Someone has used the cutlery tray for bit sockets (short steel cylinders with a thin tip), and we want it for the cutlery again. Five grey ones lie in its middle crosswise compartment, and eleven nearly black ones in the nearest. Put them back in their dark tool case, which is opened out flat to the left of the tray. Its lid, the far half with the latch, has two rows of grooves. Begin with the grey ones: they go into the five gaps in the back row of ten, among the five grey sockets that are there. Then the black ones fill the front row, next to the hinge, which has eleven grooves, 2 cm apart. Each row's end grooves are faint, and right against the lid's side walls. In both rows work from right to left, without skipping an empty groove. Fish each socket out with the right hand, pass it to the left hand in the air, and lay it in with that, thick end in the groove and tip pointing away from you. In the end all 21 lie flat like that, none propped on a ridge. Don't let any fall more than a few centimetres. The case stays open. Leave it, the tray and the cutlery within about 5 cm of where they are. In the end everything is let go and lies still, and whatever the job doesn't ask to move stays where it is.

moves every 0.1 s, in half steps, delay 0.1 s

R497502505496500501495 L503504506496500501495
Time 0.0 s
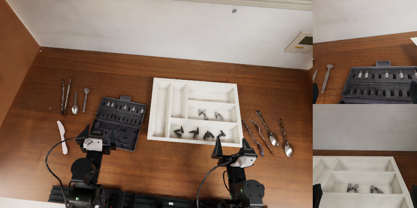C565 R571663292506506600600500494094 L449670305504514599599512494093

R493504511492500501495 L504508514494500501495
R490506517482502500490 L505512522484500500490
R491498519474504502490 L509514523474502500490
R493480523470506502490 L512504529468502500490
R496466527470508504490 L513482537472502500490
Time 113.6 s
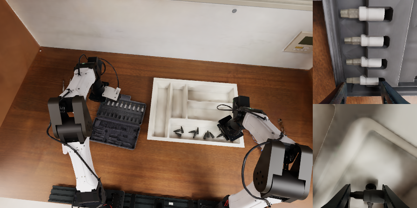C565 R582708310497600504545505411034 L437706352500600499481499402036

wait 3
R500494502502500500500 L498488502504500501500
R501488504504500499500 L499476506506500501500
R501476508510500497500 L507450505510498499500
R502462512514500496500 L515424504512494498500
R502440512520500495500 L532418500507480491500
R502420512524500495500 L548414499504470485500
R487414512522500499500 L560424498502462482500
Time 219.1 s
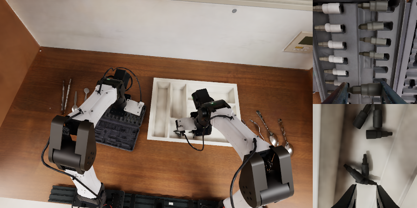C565 R547697311497600506486494599022 L466696332503600506477507403034

R505500503506498497500 L484528486495502505500
R503496504506498497500 L484528486493502505500
R501492506506500497500 L486524486493502505500
R501490508506500499500 L486524486495502505500
R501490508506500499500 L486522488495502505500
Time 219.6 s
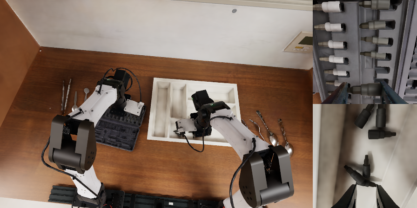C565 R547699310498600506484493599022 L466697332503600506477507403034

R501490508506500499500 L486522486495500505500
R501490506506500499500 L488518489495500505500
R501492504 L493512493
R500494502 L497506496
hold
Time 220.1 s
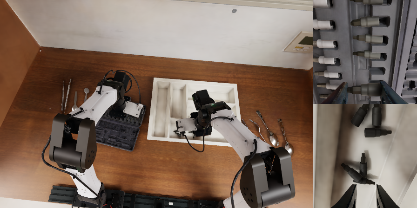C565 R548697311498600509484491598022 L464700331501600504476504403034

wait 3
R500500498500504500500
R500498498498510500500
R502498498496524503500
R501496496495536505500
R502496498493546507500
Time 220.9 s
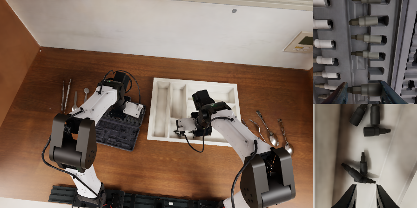C565 R548697311498600509489491599022 L464700331500600504476504403034

R502494498491552509500
R502494502491556509500
R499492506493558511500
R499490510494562513500
R502488512492562513500
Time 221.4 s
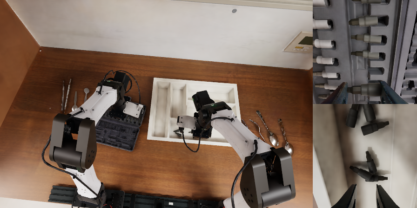C565 R548697309499600504517496598022 L464700331500600504476504403034

R500488512492562515500
R498490512492562515500
R497492510492562515500
R499492510492562513500
R500490512492562513500
